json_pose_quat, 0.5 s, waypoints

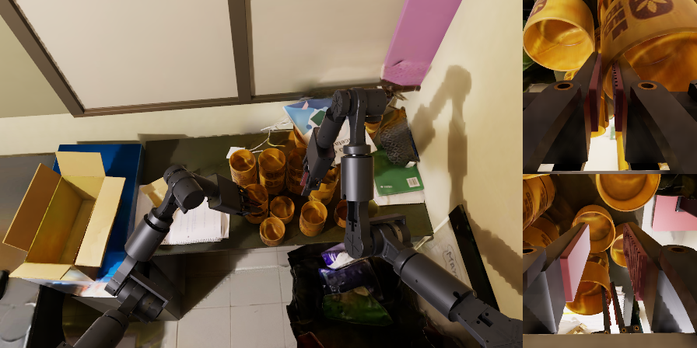R 532 -126 235, -5 14 -99, -100 -1 5, 27. L 524 20 132, 10 -53 -84, 99 10 6, 8. Camera 17 18 1270, 48 -2 -88, -7 -100 -2
{"right": {"position": [0.532, -0.126, 0.235], "rotation": [0.032, -0.706, 0.704, 0.071], "gripper": 0.027}, "left": {"position": [0.524, 0.020, 0.132], "rotation": [0.224, 0.648, 0.709, -0.166], "gripper": 0.008}}

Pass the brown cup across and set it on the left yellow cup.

{"right": {"position": [0.532, -0.127, 0.234], "rotation": [0.032, -0.708, 0.702, 0.070], "gripper": 0.028}, "left": {"position": [0.523, 0.020, 0.120], "rotation": [0.221, 0.653, 0.706, -0.166], "gripper": 0.000}}
